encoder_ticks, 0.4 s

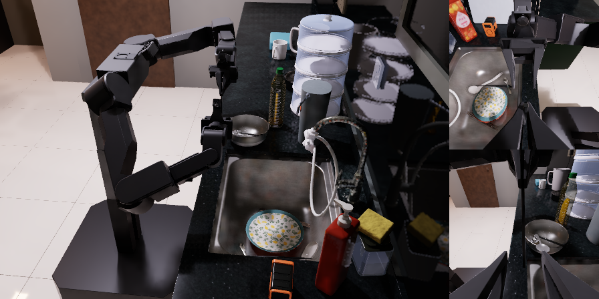R joints -38 49 26 -96 -100 60 55, 373 -172 233, -1 99 -17, 100 1 -1, 39. L joints 98 -25 -85 104 100 -10 -40, 371 -100 303, 0 -83 -55, -100 0 0, 3. Camera 520 -1363 932, -9 82 -56, 99 11 0
1611,2607,2341,961,908,2728,2674,39,3159,1766,1082,3229,3185,1929,1593,3

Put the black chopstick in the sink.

1612,2589,2343,944,934,2706,2666,40,3159,1766,1083,3229,3185,1929,1593,0
